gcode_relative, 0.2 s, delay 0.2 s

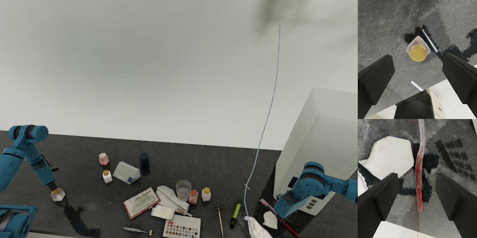R 417 -479 43, 0 0 -100, 38 -92 0, 45. L 566 565 112, 0 0 -100, -67 -74 0, 59. Base. Camera 51 1 802, 83 -4 -55, -4 -100 1

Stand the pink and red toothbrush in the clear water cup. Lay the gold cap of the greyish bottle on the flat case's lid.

T1 G91 G1 X-0.6 Y-0.5 Z-6.7 A0.3 B-0.2 C-0.2 S26.3
T2 G91 G1 X-0.4 Y0.8 Z-11.1 A0.0 B0.0 C0.0 S48.5
